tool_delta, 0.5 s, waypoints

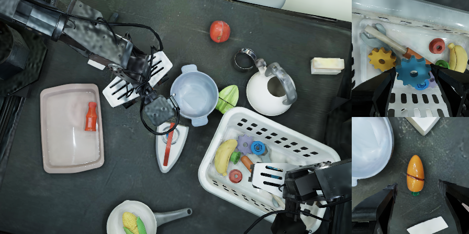R -63 684 174, 13 99 -6, -82 7 -56, 60. L 218 680 -30, -12 99 -5, -97 -10 21, 51. Camera 753, 1 99 16, 100 -1 0

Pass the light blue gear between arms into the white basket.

R494496503496494502501 L501495514507496498497
